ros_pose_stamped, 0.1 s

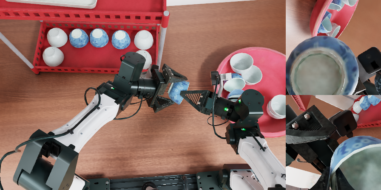R 263 -108 216, 45 89 -8, 32 -24 -92, 6. L 283 -87 199, 2 -92 -39, 48 -33 81, 96. Camera 33 38 899, 33 -2 -95, -6 -100 0
right_pose: {position: {x: 0.2632, y: -0.1080, z: 0.2165}, orientation: {x: -0.733, y: 0.022, z: -0.288, w: 0.616}}
right_gripper: {position: 0.0056}
left_pose: {position: {x: 0.2831, y: -0.0869, z: 0.1987}, orientation: {x: 0.806, y: 0.213, z: -0.130, w: 0.537}}
left_gripper: {position: 0.0960}

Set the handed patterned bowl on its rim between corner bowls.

right_pose: {position: {x: 0.2624, y: -0.1061, z: 0.2156}, orientation: {x: -0.733, y: 0.020, z: -0.285, w: 0.617}}
right_gripper: {position: 0.0002}
left_pose: {position: {x: 0.2890, y: -0.0873, z: 0.1927}, orientation: {x: 0.806, y: 0.221, z: -0.126, w: 0.534}}
left_gripper: {position: 0.0965}
